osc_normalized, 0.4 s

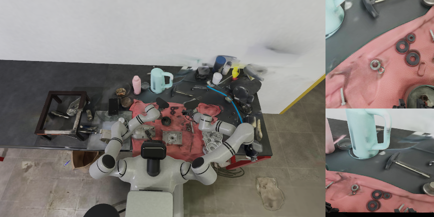R 448 -197 139, 61 22 -77, 34 -94 0, 19. L 424 -36 40, 31 -21 -93, -58 -82 0, 25. Camera -149 -36 1264, 47 0 -88, 3 -100 2

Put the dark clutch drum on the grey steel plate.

[0.000, 0.000, 0.000, 0.000, 0.000, 0.000, 0.42, 0.001, 0.004, -0.034, -0.004, -0.003, -0.002, 1.00]
